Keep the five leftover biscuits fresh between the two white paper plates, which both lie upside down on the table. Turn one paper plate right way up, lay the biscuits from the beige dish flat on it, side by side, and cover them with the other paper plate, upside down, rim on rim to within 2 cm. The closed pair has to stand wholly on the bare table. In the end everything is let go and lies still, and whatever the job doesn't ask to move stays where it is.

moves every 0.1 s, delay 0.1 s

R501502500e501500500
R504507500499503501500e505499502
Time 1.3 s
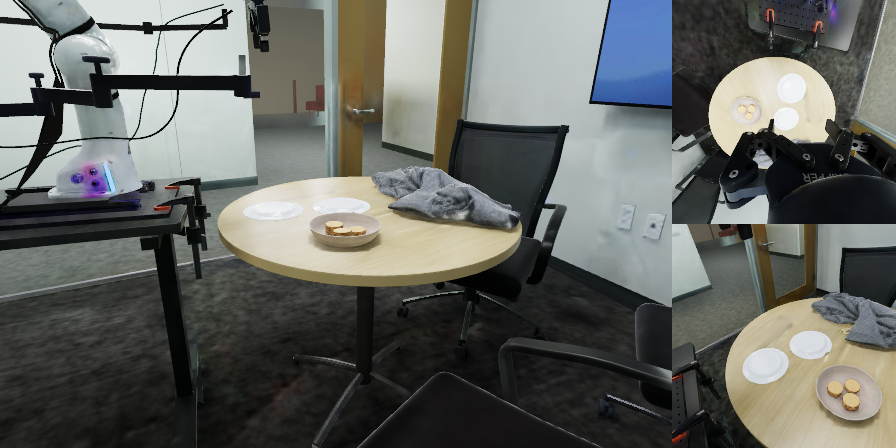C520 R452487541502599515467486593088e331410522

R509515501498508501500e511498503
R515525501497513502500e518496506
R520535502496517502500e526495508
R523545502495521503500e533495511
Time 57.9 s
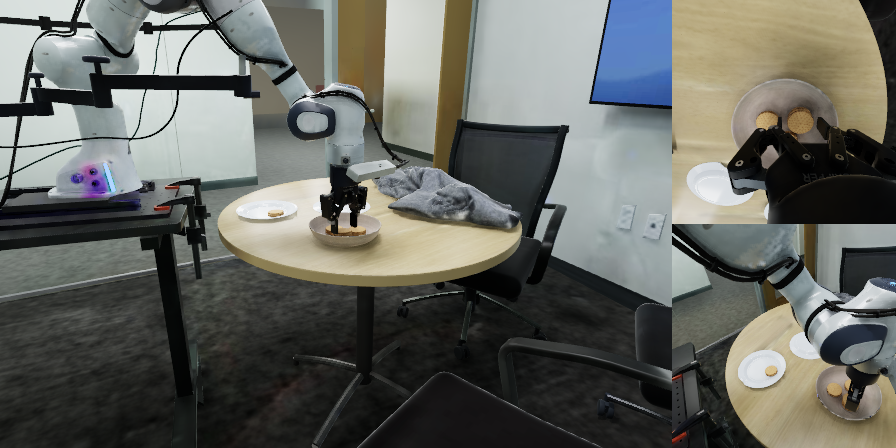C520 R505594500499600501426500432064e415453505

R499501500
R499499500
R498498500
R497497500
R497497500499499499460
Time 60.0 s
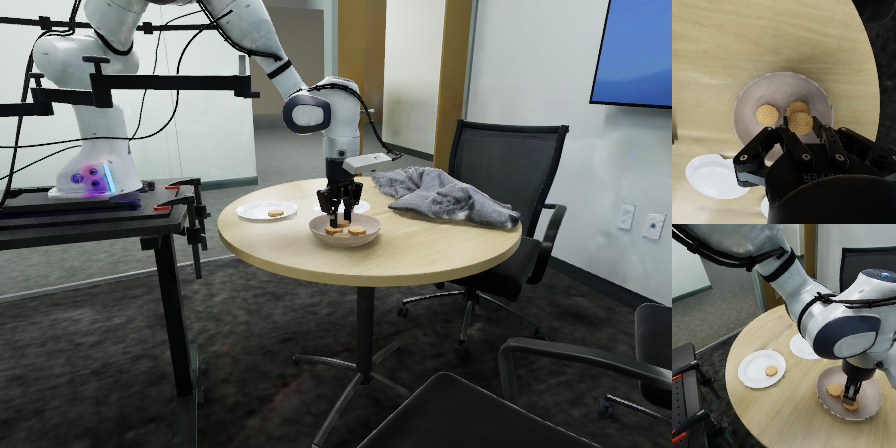C520 R502588502501600500429500430046e412448506

R458486530501495501490
R456495532501495501490
R457499532501496500490
R459499531500497500490
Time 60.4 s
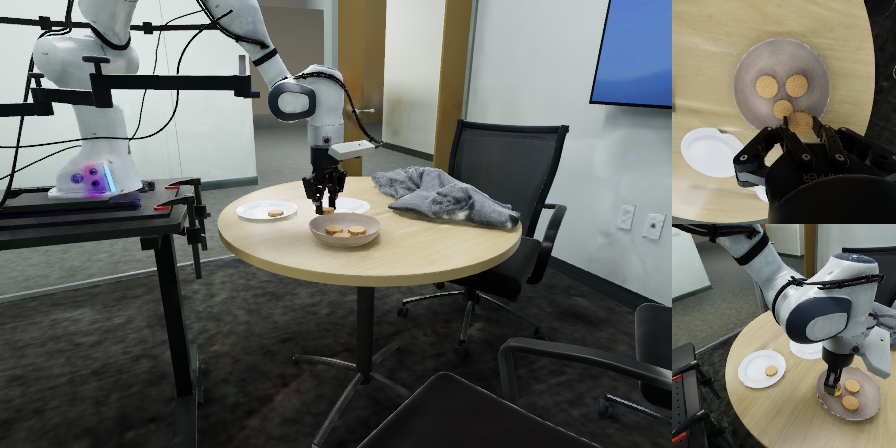C520 R491584510500600500434500425046e407439509

R460499531500497500490
R461500531500498500490
R463500531500498499490
R464502532499498499490
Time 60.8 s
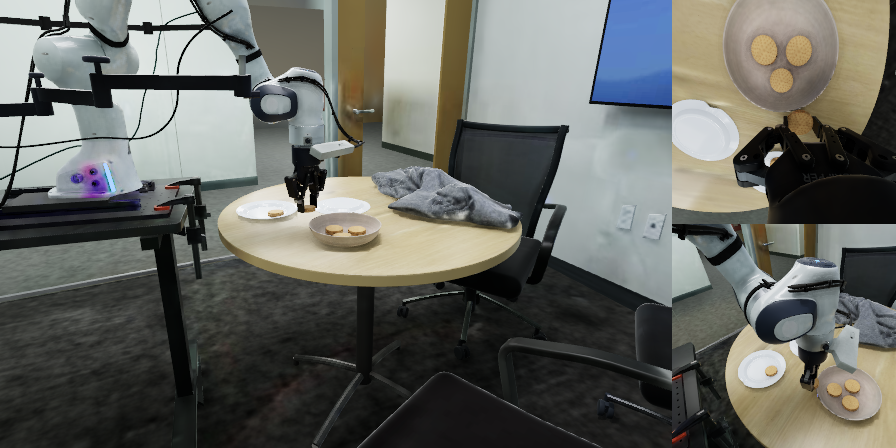C520 R479585519499600501438500422046e403434512

R464502532499498499490
R465503531499498500490
R466503530499498500490
R466503529499498499490
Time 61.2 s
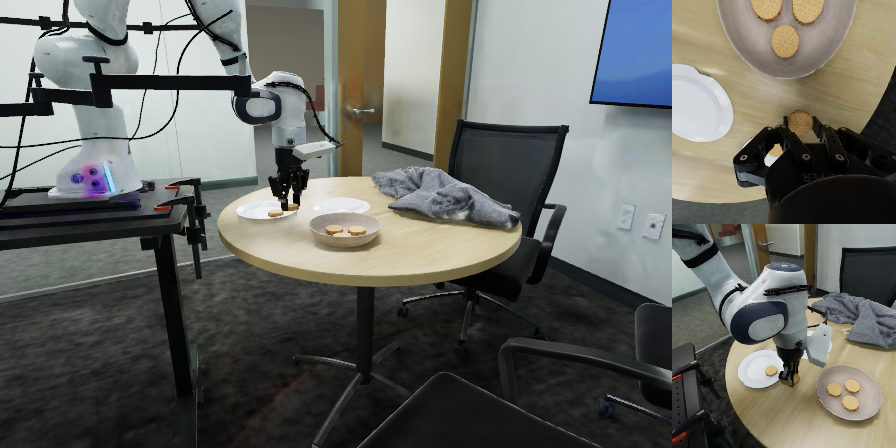C520 R467587529499600501441500419046e401431515

R468504527499498499490
R467504527498498499490
R468504527498498499490
R471503525498498499490
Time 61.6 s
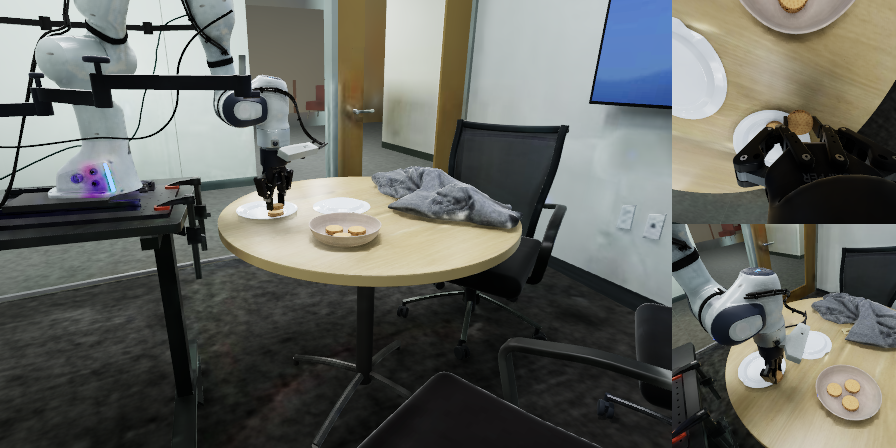C520 R455590538499600501445500416046e400429519

R481501519
R486501515499499498490
R491502511
R492503510
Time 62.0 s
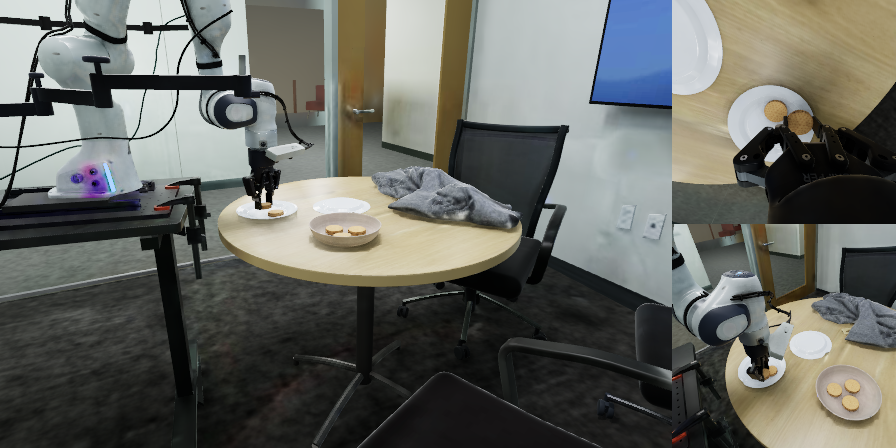C520 R446591545499600501448500414046e399428524

R494503509499500499490
R496503508
R499502507
R500502506
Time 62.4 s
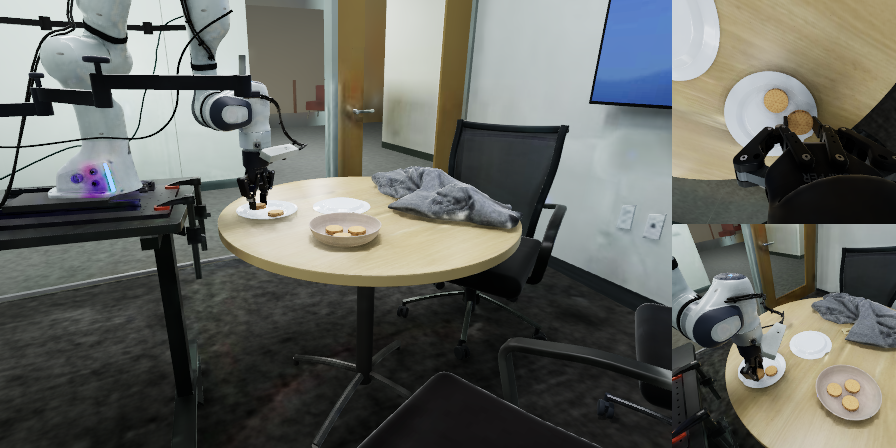C520 R441592548499600501450501414046e399428527

R501503506
R501503506498501499490
R502503505
R504502504
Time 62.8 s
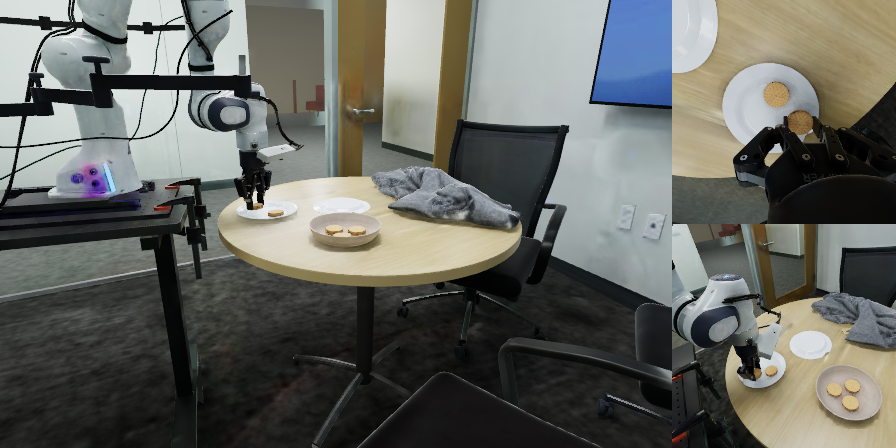C520 R439593549499600501450500413046e400428529

R506501502
R508501500
R509501499
R509501500
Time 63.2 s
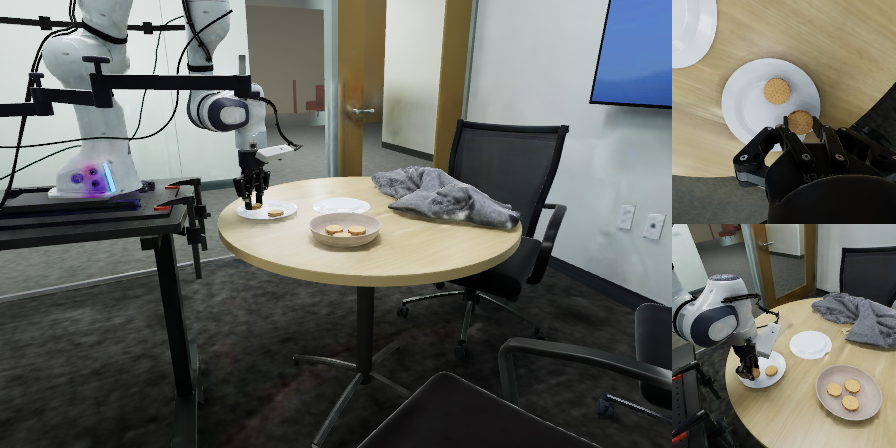C520 R438593550498600500451500413046e400428530

R509501500
R508501501
R508501501
R506501500
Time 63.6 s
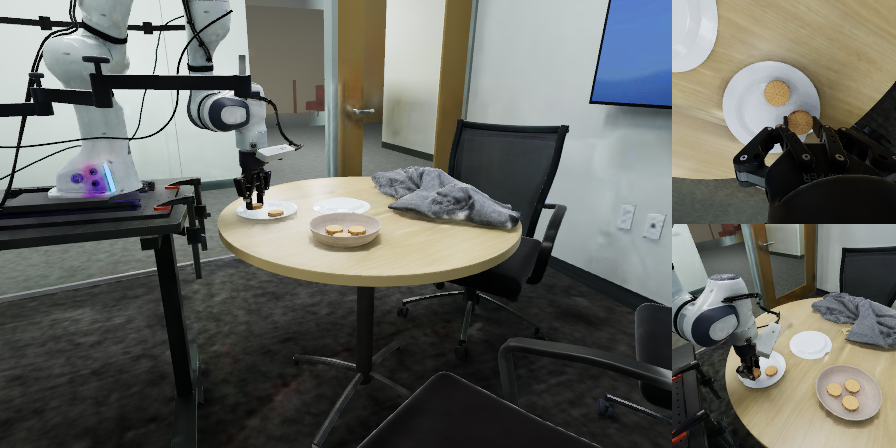C520 R439593550499600500449500414046e400428530

R503502500
R501503499
R499503499
R499503500
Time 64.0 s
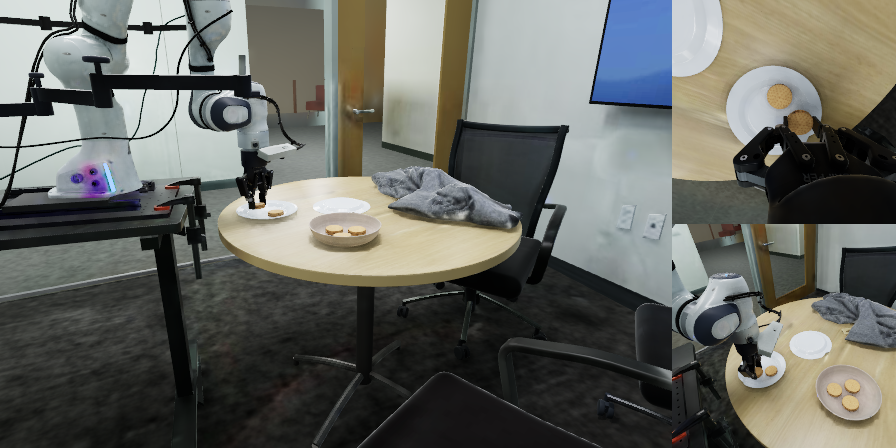C520 R441593550500600500449500414046e400428531

R499502500
hold
hold
hold
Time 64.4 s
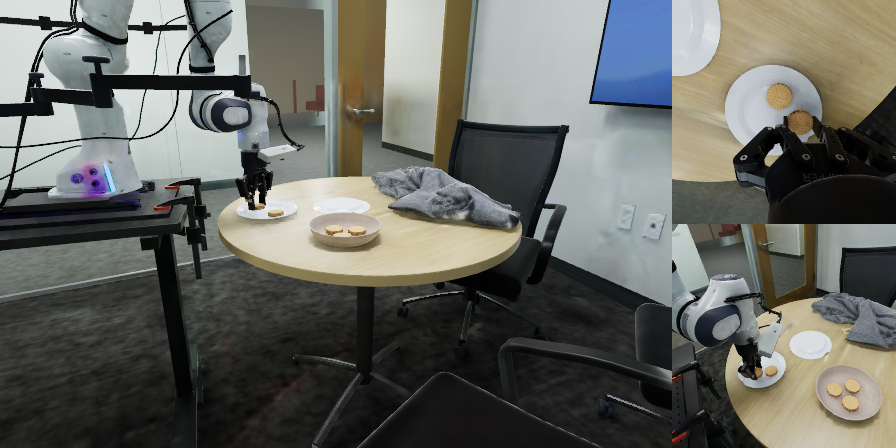C520 R440594550500600500449500414046e400428531

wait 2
R502504500
R504509501
R504513501
R504515501
R502512501
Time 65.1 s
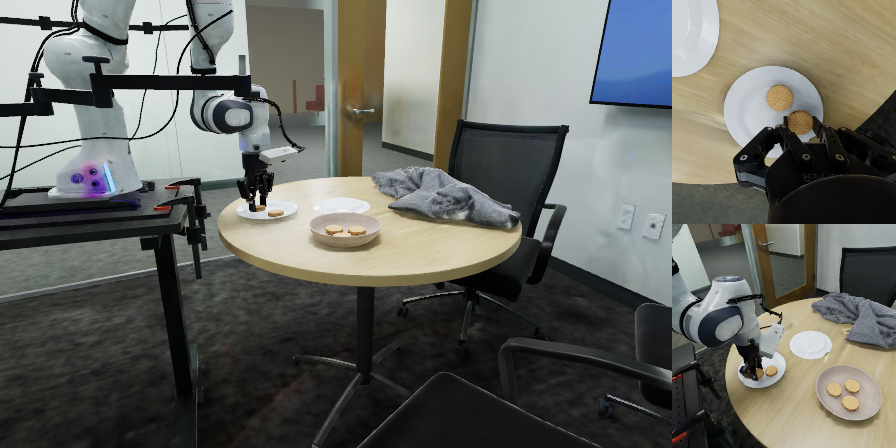C520 R441595550499600499449499414046e402430531

R501508501
R501504502502500499514
R502501502502500498510
R502500502502500498510
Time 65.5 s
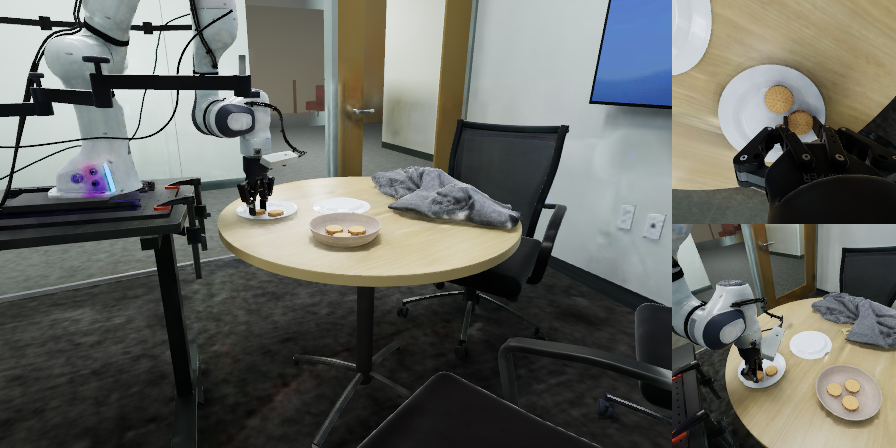C520 R441598550498600498450498414049e404432532

R502500501
R502500501
hold
hold
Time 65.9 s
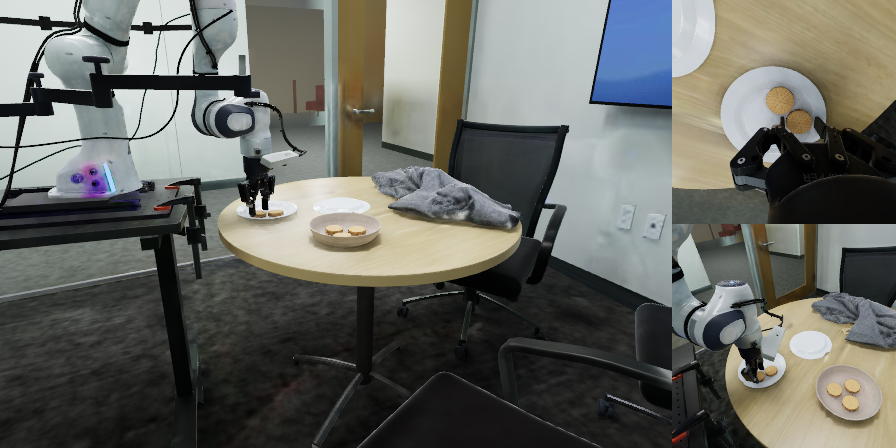C520 R442598550499600499450499414056e404432532

hold
R498500501
hold
hold
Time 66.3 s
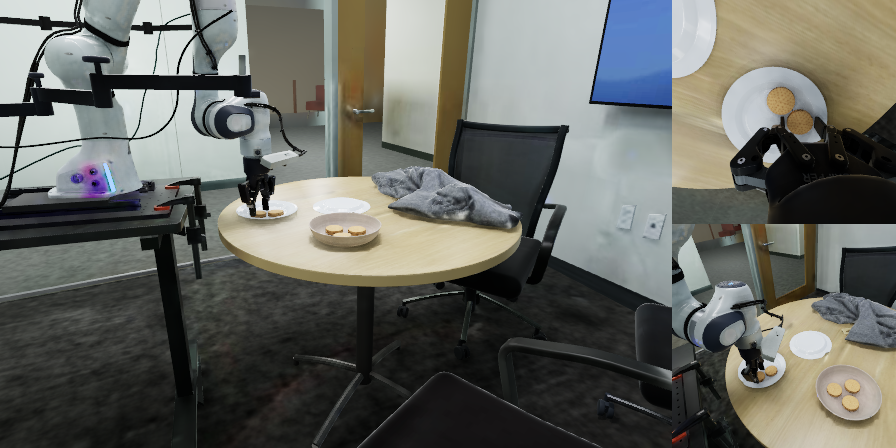C520 R442598550500600500450500414056e404432532

R496492499
R495485499
R508470490500503500508
R523456482500505500508
R534458472499507500507
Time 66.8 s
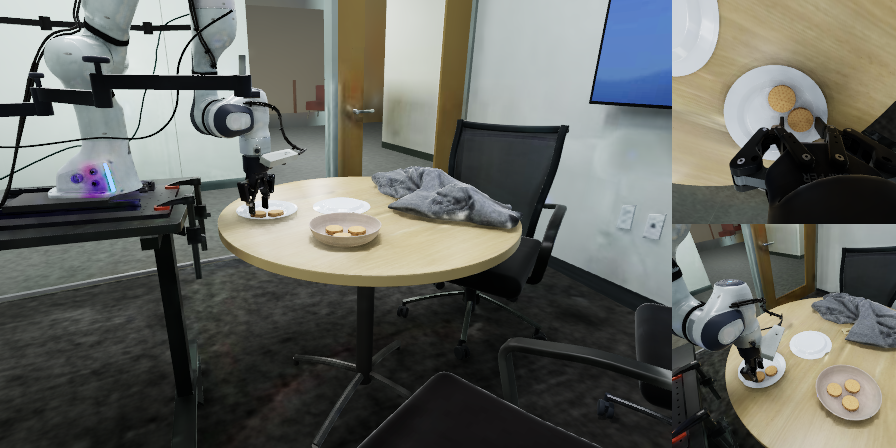C520 R442596551500600501449501414061e403431530

R540465465498506500500
R539477466498505501500
R538488472499505502500
R539494475500505503500
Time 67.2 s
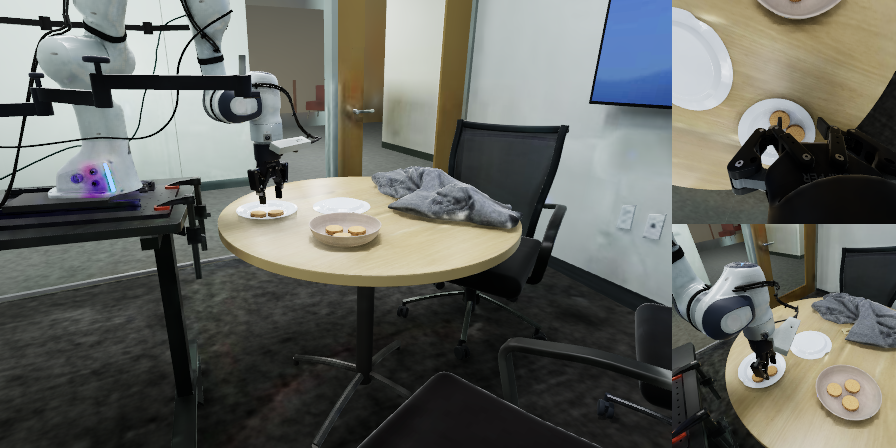C520 R454586541502600499442501418064e397426522

R540498477501504503500
R542501477502504503500
R543503477502504503500
R543504477502505503500
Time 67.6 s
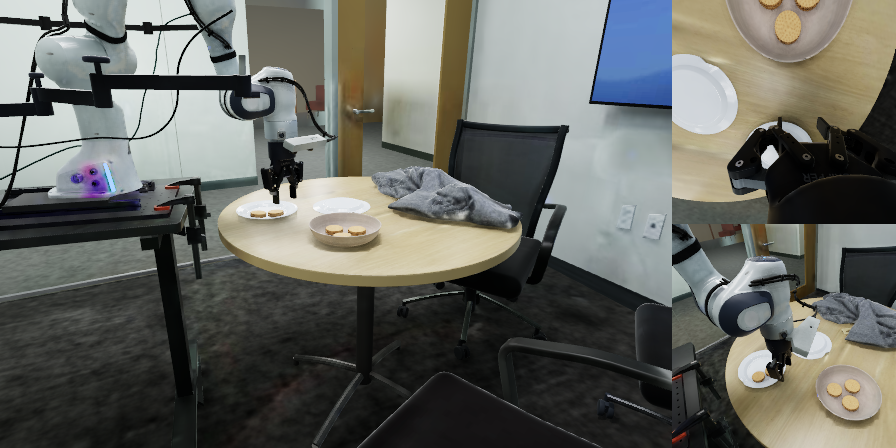C520 R465584533502600498438500422064e398428519

R544504478502505503500
R544504478503505503500
R544504479503504503500
R544504479503505503500
